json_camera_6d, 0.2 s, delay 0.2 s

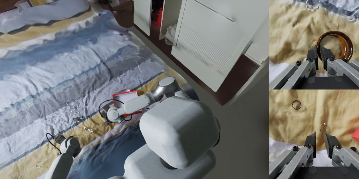R -196 251 1269, -24 37 90, 66 -62 43, 19. L -461 383 1163, -38 28 88, 56 -69 46, 7. Camera 1228, 0 -57 -82
{"right": {"position": [-0.196, 0.251, 1.269], "rotation": [-0.713, -0.694, 0.095, 0.659, -0.618, 0.429], "gripper": 0.019}, "left": {"position": [-0.461, 0.383, 1.163], "rotation": [-0.737, -0.667, -0.105, 0.557, -0.689, 0.464], "gripper": 0.007}}

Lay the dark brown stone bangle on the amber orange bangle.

{"right": {"position": [-0.195, 0.251, 1.269], "rotation": [-0.713, -0.694, 0.095, 0.659, -0.618, 0.429], "gripper": 0.019}, "left": {"position": [-0.463, 0.387, 1.172], "rotation": [-0.736, -0.668, -0.108, 0.558, -0.689, 0.464], "gripper": 0.000}}
